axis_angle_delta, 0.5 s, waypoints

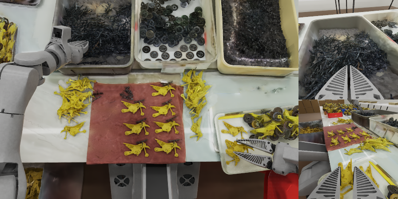R 343 -307 73, 29 73 -62, 93 -36 0, 37. L 782 304 95, 69 -19 -70, -26 -97 0, 4. Camera 298 32 830, 30 0 -95, -1 -100 0

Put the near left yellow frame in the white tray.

right position: -1.7 -7.9 -2.7; rotation: -0.43 0.46 -0.78 2.0; gripper: 0.0
left rotation: 0.83 -0.51 -0.24 0.1; gripper: 0.0
